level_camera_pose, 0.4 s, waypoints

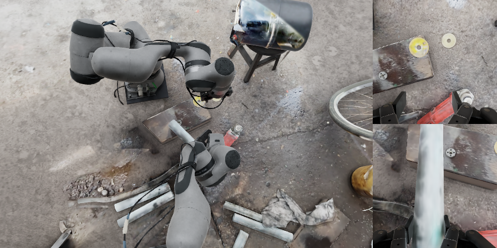R 61 1271 169, -31 92 22, 72 7 69, 47. L 132 1182 400, 0 100 0, 98 0 17, 71. Camera 1465, 0 97 23, 100 0 0
R515818292469592522572507569047 L533795350500600500598500517071

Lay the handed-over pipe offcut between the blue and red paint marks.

R529814318483591537592502538007
